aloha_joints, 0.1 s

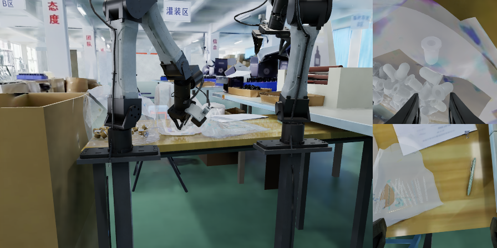R joints -13 77 97 -83 -6 -12, 275 -294 310, 48 0 -88, 2 -100 1, 98. L joints -46 93 45 -17 -19 88, 274 45 32, 50 -6 -86, -66 62 -43, 29. Camera -692 178 220, 97 -15 -19, -15 -99 0
[-0.800, 1.621, 0.777, -0.298, -0.331, 1.530, 0.30, -0.222, 1.335, 1.701, -1.452, -0.104, -0.213, 1.00]

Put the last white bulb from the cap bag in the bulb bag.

[-0.792, 1.620, 0.780, -0.282, -0.365, 1.540, 0.29, -0.222, 1.335, 1.701, -1.452, -0.104, -0.213, 1.00]
